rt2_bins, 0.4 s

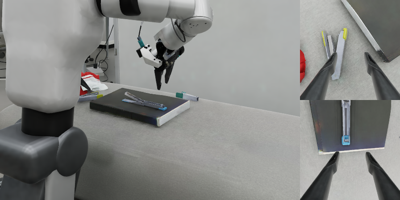R 302 -110 114, 30 24 -92, 95 -9 28, 40. L 316 204 57, 52 -42 -74, -62 -78 1, 41. Camera -714 -664 424, 82 48 -30, 51 -86 0

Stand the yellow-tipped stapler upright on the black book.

0 127 127 131 128 128 128 0 128 150 123 133 133 136 3
